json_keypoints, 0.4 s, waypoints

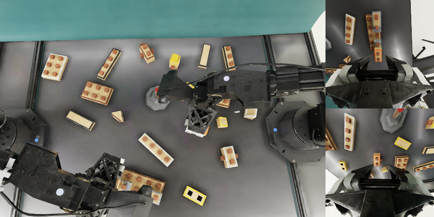R 45 -123 105, 0 1 -100, 94 -35 0, 50. L -148 123 129, -1 -4 -100, -93 36 -1, 50. Camera -120 -7 704, 29 -2 -96, -3 -100 1
{"right": {"points": [45.2, -124.6, 225.2, 12.4, -111.1, 105.4, 77.9, -135.6, 105.1]}, "left": {"points": [-147.4, 127.2, 248.9, -180.5, 135.1, 128.6, -115.5, 110.2, 129.3]}}

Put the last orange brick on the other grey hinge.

{"right": {"points": [39.0, -124.4, 196.0, 5.2, -109.9, 76.5, 70.5, -136.3, 75.6]}, "left": {"points": [-145.3, 126.6, 244.4, -177.8, 136.2, 124.1, -112.5, 111.2, 124.7]}}
